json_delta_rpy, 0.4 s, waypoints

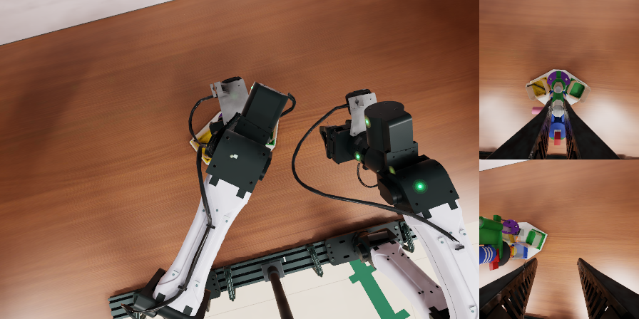R 303 -205 201, 51 13 -85, -1 -99 -16, 60. L 366 0 221, 39 0 -92, 3 -100 1, 18. Camera 263 22 888, 4 -1 -100, -26 -97 0

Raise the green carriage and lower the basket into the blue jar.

{"right": {"position": {"x": -0.2, "y": 0.0, "z": 0.1}, "grip": 0.64}, "left": {"position": {"x": 1.3, "y": 1.9, "z": -1.1}, "rotation": {"roll": -2.2, "pitch": -4.3, "yaw": 0.1}, "grip": 0.16}}
